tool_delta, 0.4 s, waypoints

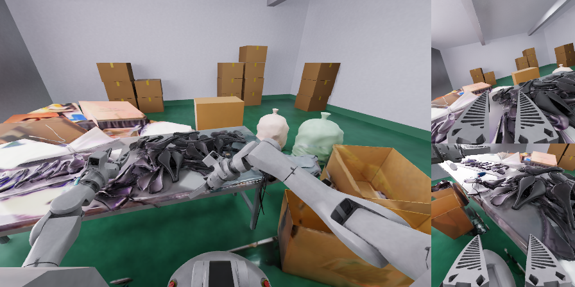R -80 521 562, -62 71 31, 45 0 89, 119. L -463 388 655, -9 1 100, 96 26 9, 71. Base. Camera 614, 0 46 89, 100 0 0

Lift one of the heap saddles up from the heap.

R500500500500500501500 L500501500500500500501 B519495495
